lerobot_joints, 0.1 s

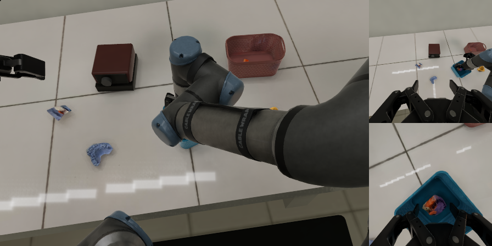R joints -43 -117 -104 -49 90 61, 503 40 36, 1 1 -100, -25 -97 -1, 85. L joints -46 -53 -111 -85 70 41, 377 351 421, 47 -2 -88, -1 -100 2, 88. Camera -1 3 866, 51 6 -86, 1 -100 -6
{"right_j1.pos": -43.4, "right_j2.pos": -116.9, "right_j3.pos": -103.7, "right_j4.pos": -49.0, "right_j5.pos": 90.1, "right_j6.pos": 61.0, "right_grip.pos": 97, "left_j1.pos": -45.5, "left_j2.pos": -53.4, "left_j3.pos": -111.2, "left_j4.pos": -85.3, "left_j5.pos": 69.8, "left_j6.pos": 40.9, "left_grip.pos": 100}

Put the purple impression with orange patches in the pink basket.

{"right_j1.pos": -43.5, "right_j2.pos": -117.7, "right_j3.pos": -103.8, "right_j4.pos": -48.5, "right_j5.pos": 90.2, "right_j6.pos": 60.9, "right_grip.pos": 52, "left_j1.pos": -45.5, "left_j2.pos": -53.4, "left_j3.pos": -111.2, "left_j4.pos": -85.3, "left_j5.pos": 69.8, "left_j6.pos": 40.9, "left_grip.pos": 100}
